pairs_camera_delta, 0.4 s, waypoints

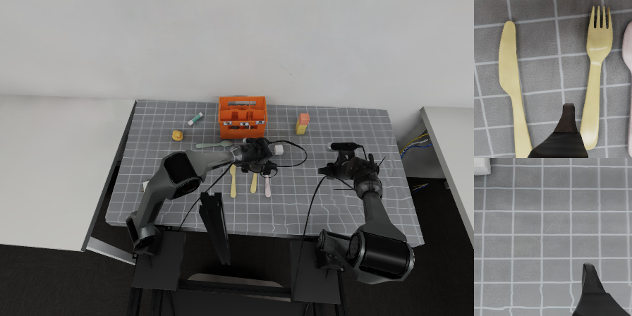R 340 46 894, 1 8 100, 100 2 -1, 34. L 72 49 975, 2 34 94, 99 11 -6, 52. Camera 941, 1 -49 -87

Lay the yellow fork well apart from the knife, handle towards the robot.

R: rotation rx=-0.1 ry=+0.1 rz=+0.0 grip=-1 | L: position x=+0 y=+11 z=+13 rotation rx=+0.0 ry=+0.3 rz=+0.6 grip=-1
